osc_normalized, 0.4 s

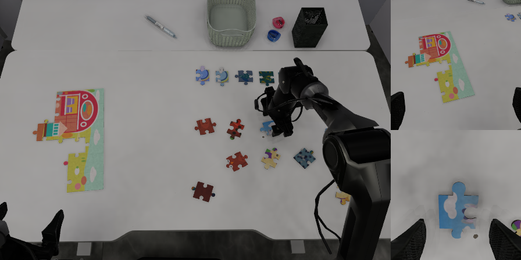R 415 -221 33, 0 1 -100, -96 -29 0, 59. L 101 297 246, 84 -6 -53, -9 -100 -2, 100. Camera -5 0 863, 42 0 -91, 3 -100 2

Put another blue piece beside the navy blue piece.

[-0.009, -0.042, -0.041, -0.025, -0.004, -0.012, -0.19, 0.000, 0.000, 0.000, 0.000, 0.000, 0.000, -1.00]
